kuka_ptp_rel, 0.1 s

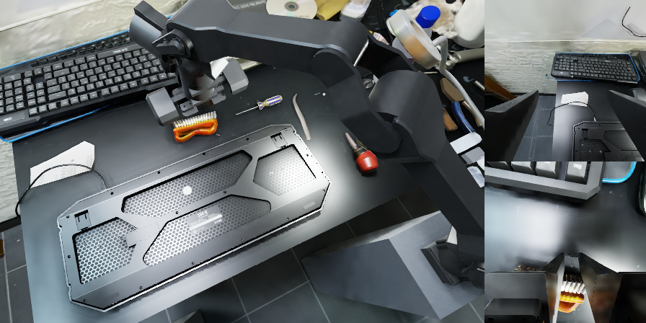R joints 34 147 130 -61 7 28, 463 -24 15, 24 2 -97, 9 -100 0, 18. L joints 1 70 75 -44 1 -1, 353 315 295, 77 1 -64, 2 -100 2, 86. Camera 125 30 493, 36 -16 -92, -40 -91 1

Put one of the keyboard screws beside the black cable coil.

R: PTP_REL {A1 -0.07, A2 0.30, A3 0.39, A4 -0.09, A5 -0.02, A6 -0.07}
R: GRIP(17.5)
